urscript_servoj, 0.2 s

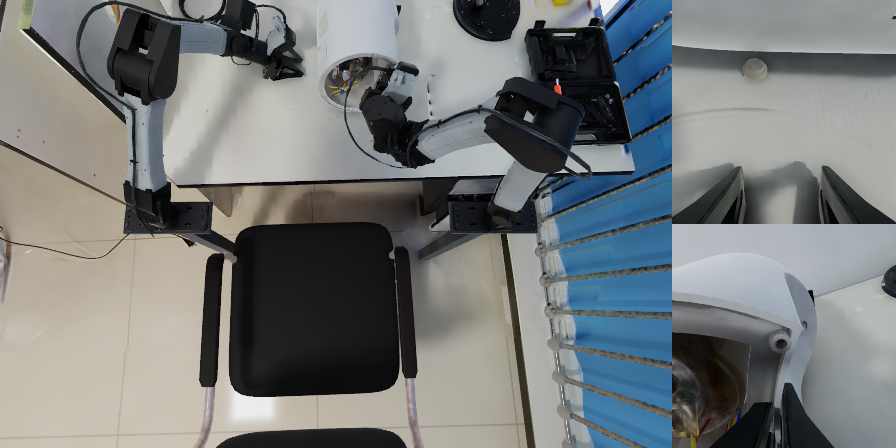R joints 64 103 40 42 63 36, 304 -124 137, 99 -2 -16, -7 -95 -30, 7. L joints -22 134 84 -8 52 45, 416 89 15, 1 -86 -52, -99 -7 9, 44. Camera -209 -15 879, 22 0 -98, 0 -100 0
servoj([1.1109, 1.7912, 0.6933, 0.7339, 1.1053, 0.6325]) # right
rq_move(238) # right
servoj([-0.3868, 2.3391, 1.4683, -0.1333, 0.9127, 0.7789]) # left
rq_move(140) # left

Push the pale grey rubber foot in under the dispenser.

servoj([1.1282, 1.8131, 0.7059, 0.7661, 1.1036, 0.5940]) # right
rq_move(145) # right
servoj([-0.3710, 2.2829, 1.4768, -0.1299, 0.8951, 0.8008]) # left
rq_move(139) # left
